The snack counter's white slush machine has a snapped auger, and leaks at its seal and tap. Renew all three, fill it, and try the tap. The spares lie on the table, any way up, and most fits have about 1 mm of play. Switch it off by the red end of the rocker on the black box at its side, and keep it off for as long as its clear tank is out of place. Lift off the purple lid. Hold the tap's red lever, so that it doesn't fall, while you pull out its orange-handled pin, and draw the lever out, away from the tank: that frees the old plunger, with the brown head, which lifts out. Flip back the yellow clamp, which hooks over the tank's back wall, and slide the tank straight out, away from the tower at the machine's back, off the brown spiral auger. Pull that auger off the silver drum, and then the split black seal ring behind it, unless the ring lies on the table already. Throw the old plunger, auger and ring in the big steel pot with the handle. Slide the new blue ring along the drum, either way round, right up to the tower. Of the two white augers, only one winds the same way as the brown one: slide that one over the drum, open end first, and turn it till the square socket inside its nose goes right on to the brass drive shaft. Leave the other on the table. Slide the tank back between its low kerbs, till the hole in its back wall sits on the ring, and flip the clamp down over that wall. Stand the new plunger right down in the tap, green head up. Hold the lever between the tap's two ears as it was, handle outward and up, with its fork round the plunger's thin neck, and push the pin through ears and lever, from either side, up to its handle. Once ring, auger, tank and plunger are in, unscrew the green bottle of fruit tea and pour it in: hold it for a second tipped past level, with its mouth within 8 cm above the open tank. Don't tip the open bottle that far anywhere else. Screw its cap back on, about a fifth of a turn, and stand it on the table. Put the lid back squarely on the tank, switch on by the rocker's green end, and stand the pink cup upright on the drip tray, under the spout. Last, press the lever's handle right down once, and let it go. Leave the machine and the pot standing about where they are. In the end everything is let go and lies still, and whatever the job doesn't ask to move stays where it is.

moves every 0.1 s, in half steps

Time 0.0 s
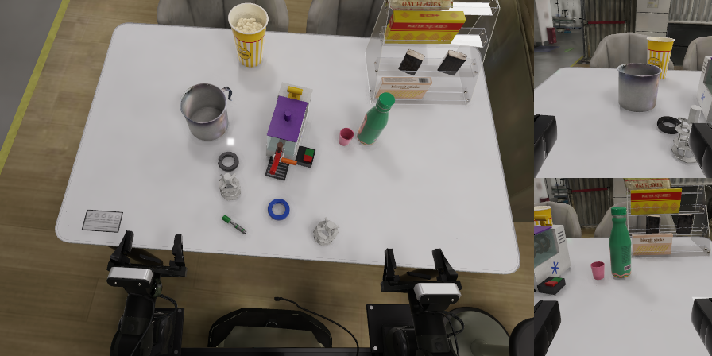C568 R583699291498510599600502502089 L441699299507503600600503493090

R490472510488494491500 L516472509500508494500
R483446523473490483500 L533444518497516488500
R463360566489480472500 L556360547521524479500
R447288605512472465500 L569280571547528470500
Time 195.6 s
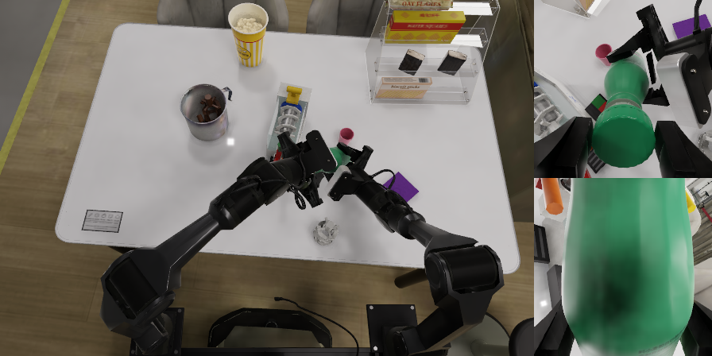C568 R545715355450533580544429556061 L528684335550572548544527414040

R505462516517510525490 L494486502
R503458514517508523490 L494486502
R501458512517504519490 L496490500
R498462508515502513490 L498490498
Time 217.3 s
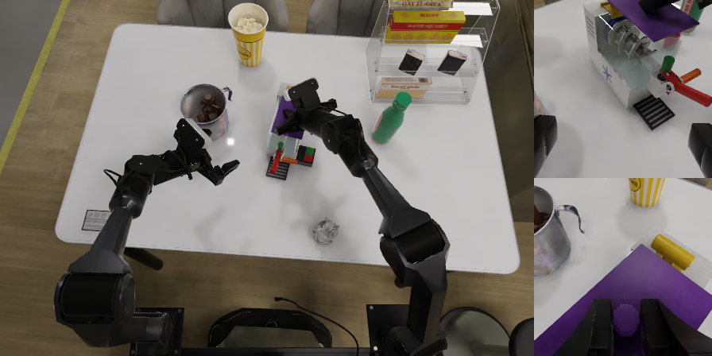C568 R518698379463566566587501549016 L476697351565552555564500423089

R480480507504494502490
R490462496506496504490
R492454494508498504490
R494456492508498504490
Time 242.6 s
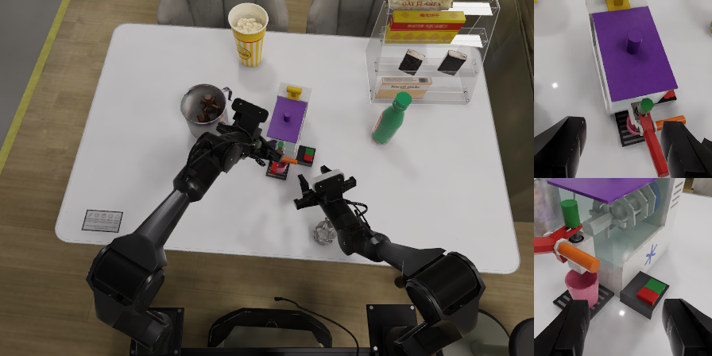C568 R533718344464537586592497540051 L500694355536575556587495450043

R529464489511476514513 L524510493508476506460
R539452478509462520508 L531536475502468508473
R525466481507470516500 L521522487508482508492
R540478502496464510528 L527524481510478504492
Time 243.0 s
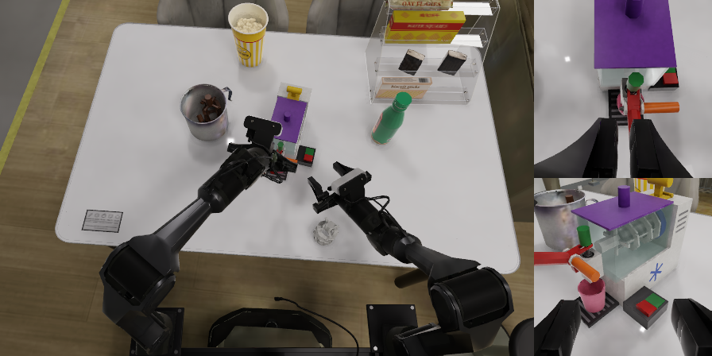C568 R538711342448530580584501554061 L504701349524580555594496465007

R555492525486458503527 L531522479516478503494
R567506525479462489517 L526508489518484501500
R567522511479468477500 L516494503518496501500
R544530502483482483500 L507480516520506503500
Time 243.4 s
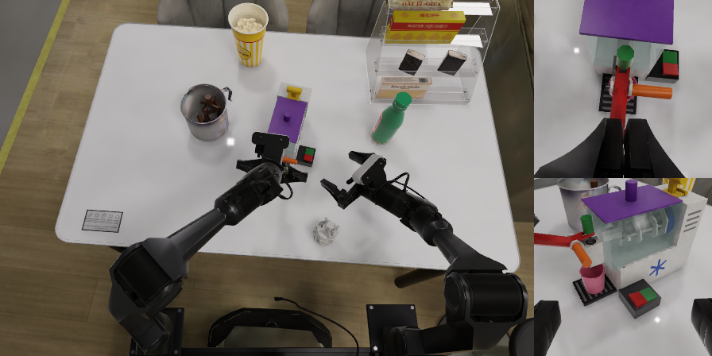C568 R547709343433540563568498573089 L508707343516581557597496478000

R524524505490494494500 L501476520520508503500
R511514512492504504500 L499476520520508503500
R507510516494508508500 L501474520518508503500
R509508518494510508500 L503474518516508503500
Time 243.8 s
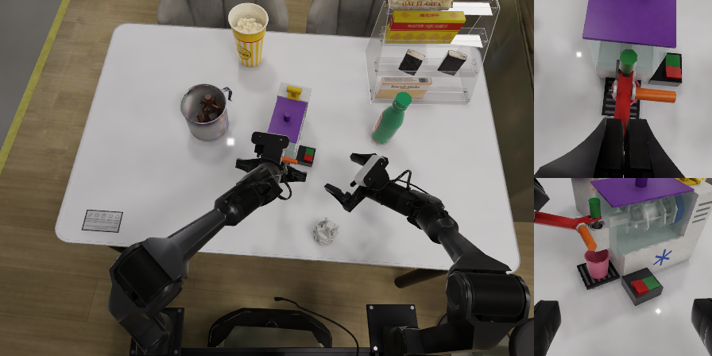C568 R548710342432543559564496577089 L508707345516579559597498477000

R509510518494512508500 L503476514514508501500
R509508518494510508500 L500480510510506502500
R507506514496508506500 L500486506506504500500
R504504508498504504500 L498494502
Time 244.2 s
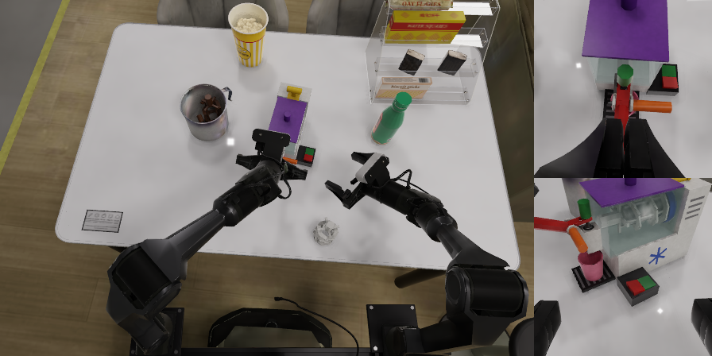C568 R549711344433542561567499574089 L508704346517576562597499475000

hold
hold
hold
hold
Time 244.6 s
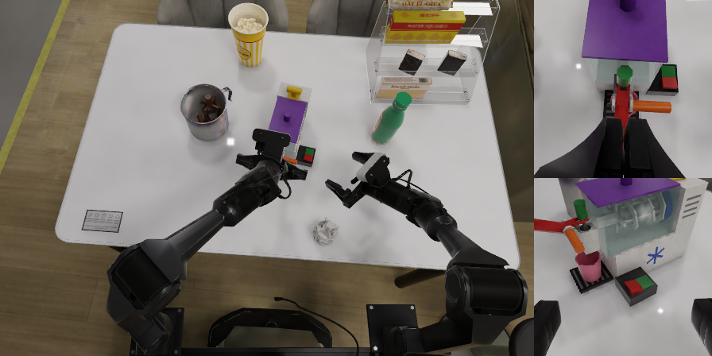C568 R550711345433542561568501573089 L508704346518576562597499474000

L509488528512500497500
L519474555522500493500
L526470579528498491500
L528474593528498489500
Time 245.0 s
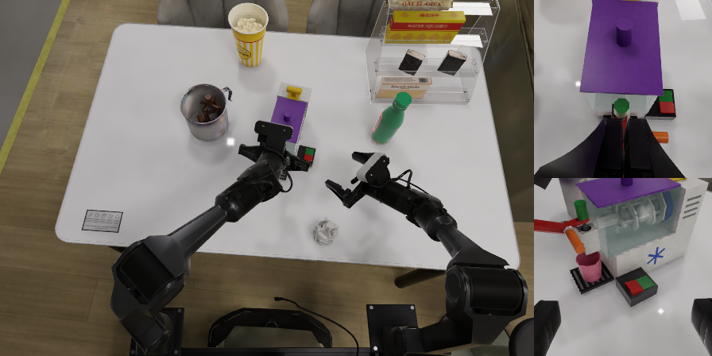C568 R549711345433542561568501573089 L510700354520569570596500473000

L524490591522498491500
L522500587516498493500
L518508577510496498500
L517510567508496498500
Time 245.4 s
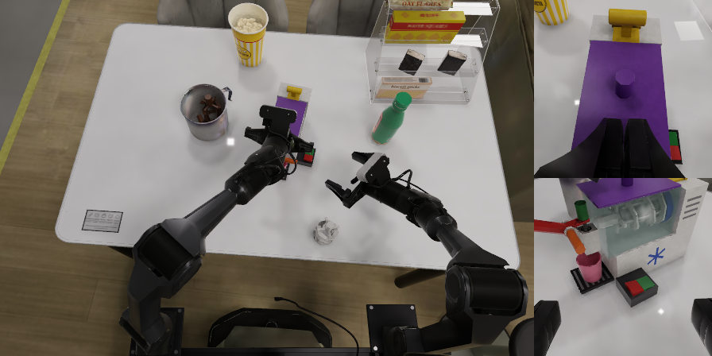C568 R549711345433542561568501574089 L513702367520563575597500474000

L512504543506498498500
L507494524
L504486510
L504482506
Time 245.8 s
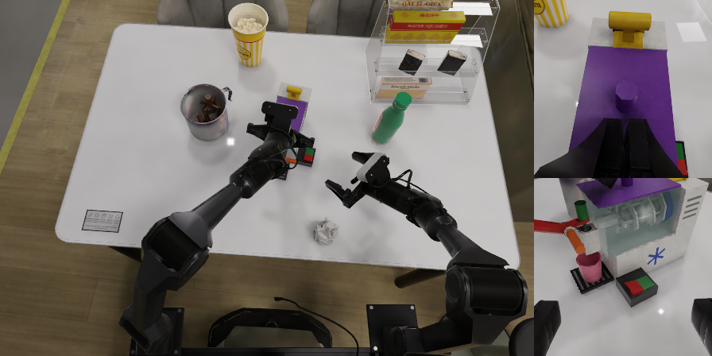C568 R549711345433542561568501574089 L514704371520563576597500475000

L504482506
L504482506
L502486506
L500492502
